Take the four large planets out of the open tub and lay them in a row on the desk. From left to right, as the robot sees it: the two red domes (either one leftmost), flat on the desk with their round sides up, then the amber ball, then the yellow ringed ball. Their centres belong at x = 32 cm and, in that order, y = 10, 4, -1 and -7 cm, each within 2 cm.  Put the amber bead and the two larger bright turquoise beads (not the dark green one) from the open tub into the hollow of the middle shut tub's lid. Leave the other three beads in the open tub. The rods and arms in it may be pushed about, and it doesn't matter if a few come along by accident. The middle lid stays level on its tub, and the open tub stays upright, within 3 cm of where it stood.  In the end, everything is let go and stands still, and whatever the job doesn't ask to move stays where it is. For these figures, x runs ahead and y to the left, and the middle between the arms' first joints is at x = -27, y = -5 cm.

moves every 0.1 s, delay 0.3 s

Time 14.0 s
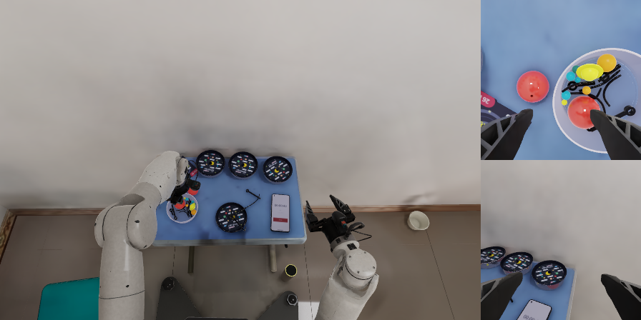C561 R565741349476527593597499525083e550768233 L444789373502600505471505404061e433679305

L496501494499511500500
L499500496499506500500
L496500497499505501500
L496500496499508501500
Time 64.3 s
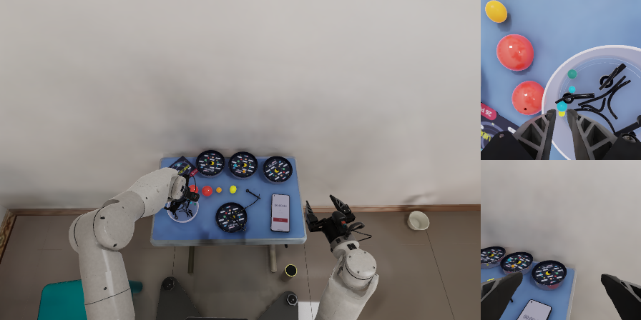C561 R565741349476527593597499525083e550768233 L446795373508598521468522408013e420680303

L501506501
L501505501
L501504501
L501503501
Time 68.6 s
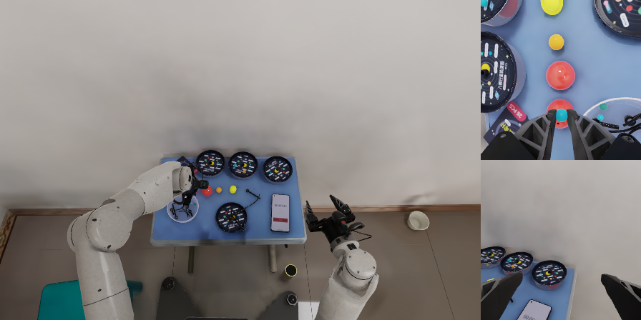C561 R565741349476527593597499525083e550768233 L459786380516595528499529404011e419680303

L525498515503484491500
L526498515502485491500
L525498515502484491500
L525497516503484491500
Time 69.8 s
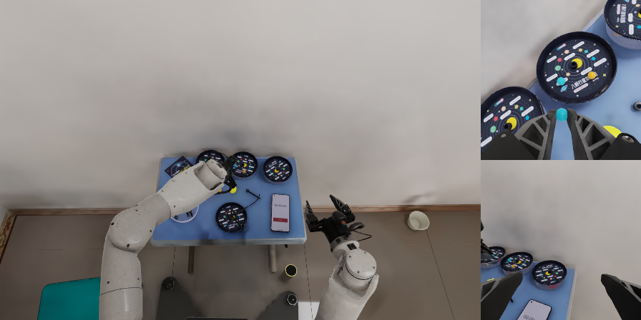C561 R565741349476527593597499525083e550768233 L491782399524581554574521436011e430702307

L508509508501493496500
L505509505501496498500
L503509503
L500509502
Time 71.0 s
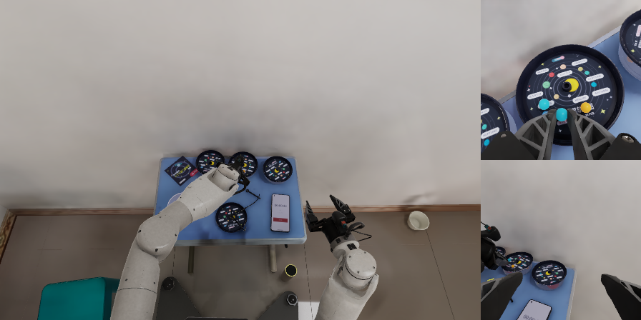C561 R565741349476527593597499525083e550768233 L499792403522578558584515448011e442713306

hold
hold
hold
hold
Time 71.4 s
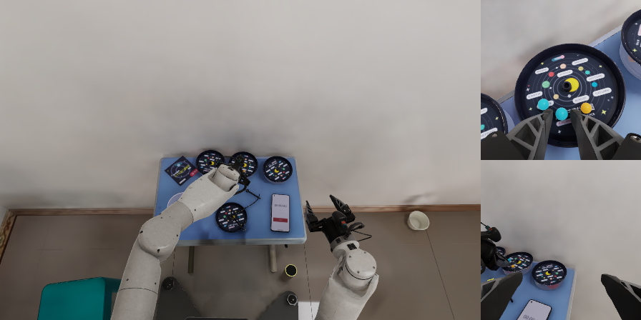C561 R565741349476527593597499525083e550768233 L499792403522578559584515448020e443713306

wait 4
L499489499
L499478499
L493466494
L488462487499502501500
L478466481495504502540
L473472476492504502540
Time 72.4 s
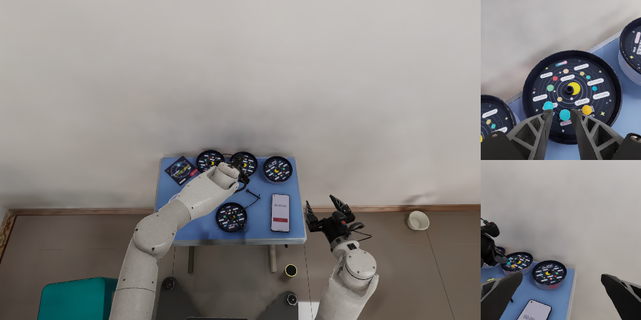C561 R565741349476527593597499525083e550768233 L497785402521578559585515449019e437708307

L470477478493503502537e464484494
L477480481494504502518e472486493
L481484484495503502507
L488490491498502501500
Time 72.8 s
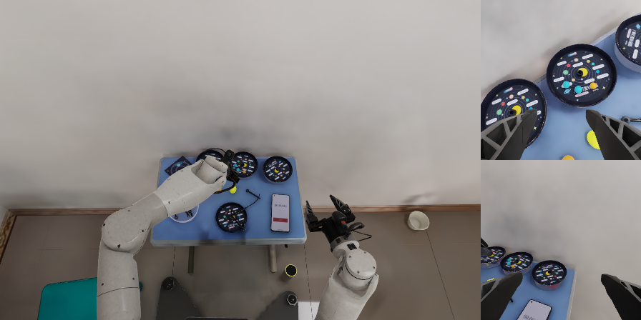C561 R565741349476527593597499525083e550768233 L485773394521584550582513444063e422699306

L490493492498502501500
L488493491497502501500e493483497
L488491494498501501500e494480496
L490492495498501502500
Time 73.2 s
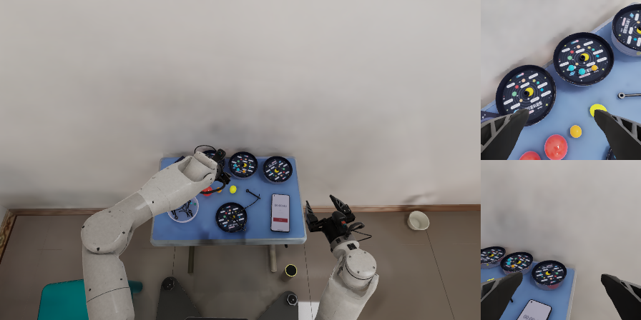C561 R565741349476527593597499525083e550768233 L479768389521587544580512441070e415694304

L493495495
L493496496
L494497496499500500500e499486497
L495497497e502483498
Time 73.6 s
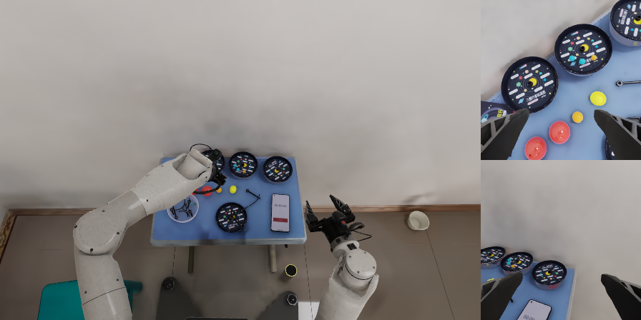C561 R565741349476527593597499525083e550768233 L476765387520589542579511439070e413689303

L495496498499501501500
L496497497
L496497498
L496499499e501491499
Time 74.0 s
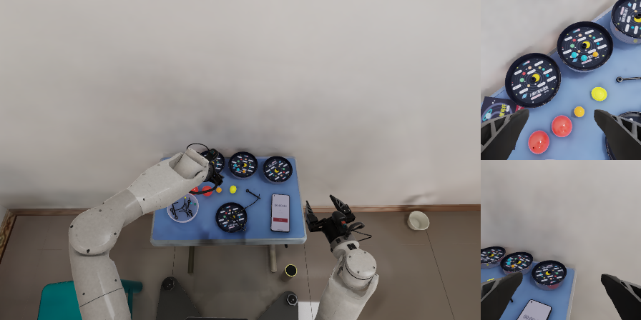C561 R565741349476527593597499525083e550768233 L474764385520590540579510439070e412685302

L498500499e503492499
hold
hold
hold
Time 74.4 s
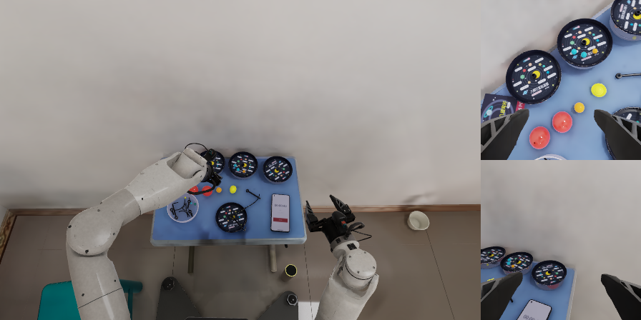C561 R565741349476527593597499525083e550768233 L472763385520590540579510439070e412683302

hold
hold
hold
hold
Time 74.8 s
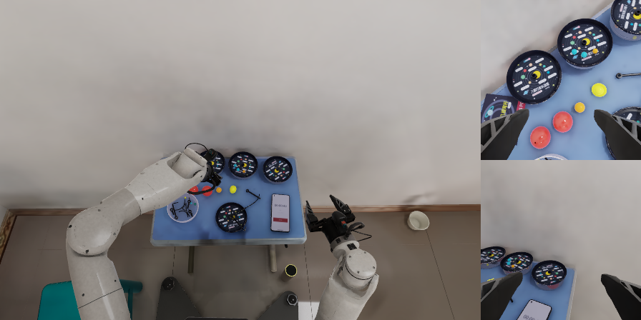C561 R565741349476527593597499525083e550768233 L472763385520590540578510439070e412682302

hold
hold
hold
hold
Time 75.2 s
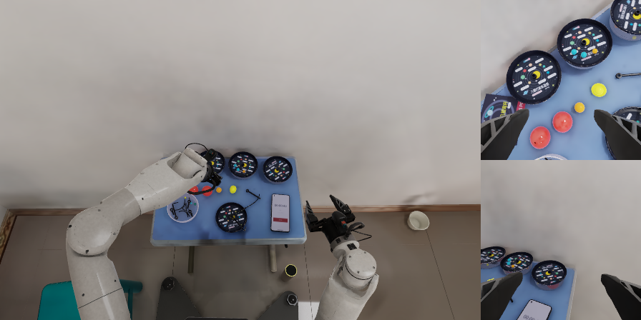C561 R565741349476527593597499525083e550768233 L472763385520590540578510439070e412682302

hold
hold
hold
hold
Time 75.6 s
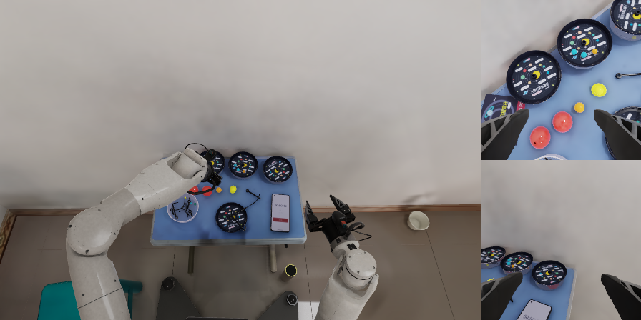C561 R565741349476527593597499525083e550768233 L472763385520590540578510439070e412682302

done
